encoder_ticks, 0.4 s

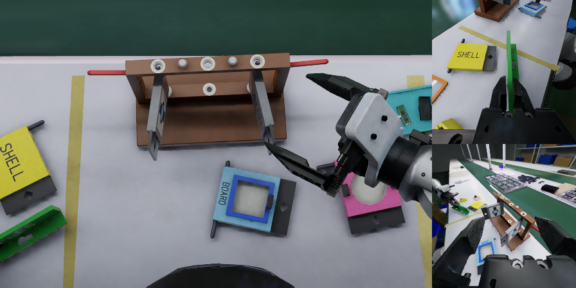R joints -21 -41 -18 -42 51 63 36, 266 -72 192, 51 82 -26, 85 -53 0, 82. L joints 21 88 -33 29 -69 -53 -65, 140 292 34, 39 -69 -61, -87 -50 1, 6. Camera 87 5 847, 22 1 -98, 0 -100 -1
1812,1576,1841,1568,2625,2762,2461,82,2282,3051,1669,2381,1258,1450,1312,6

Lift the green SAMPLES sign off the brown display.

1812,1576,1841,1568,2625,2762,2461,82,2265,3020,1652,2420,1289,1463,1303,0
